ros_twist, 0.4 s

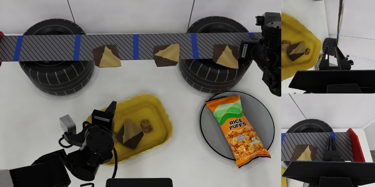R 497 -312 171, 84 1 -55, 0 -100 -1, 0. L 284 77 165, 91 -23 -35, 34 -8 94, 23. Camera 5 -2 851, 42 1 -91, 1 -100 0

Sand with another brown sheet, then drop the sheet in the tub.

right_twist: {linear: {x: 0.000, y: 0.000, z: 0.000}, angular: {x: -0.01, y: 0.00, z: 0.00}}
right_gripper: {position: 0.000}
left_twist: {linear: {x: 0.128, y: 0.053, z: 0.055}, angular: {x: -0.08, y: -0.46, z: 0.57}}
left_gripper: {position: 0.023}
